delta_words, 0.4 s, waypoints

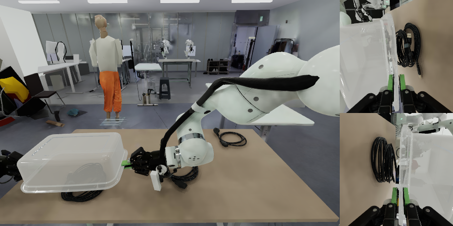R -177 444 479, -99 15 -6, -15 -99 -1, 8. L -516 448 461, 99 16 5, -16 99 -1, 8. Camera 535, 0 41 91, 100 0 0

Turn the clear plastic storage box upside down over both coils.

R right 1 down 44 near 2 tipaway 1 tipright 16 close 8 L left 1 down 42 near 2 tipnear 1 tipleft 15 close 8
